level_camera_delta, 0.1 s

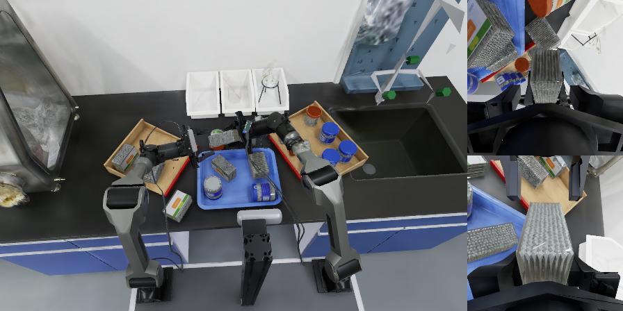R -23 868 661, -76 62 20, -25 -56 79, 46. L -105 848 620, 83 31 46, -24 -56 80, 69. Camera 1032, -1 83 55, 100 1 0

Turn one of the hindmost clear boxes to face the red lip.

R500500500500500500483 L515501508502502500501
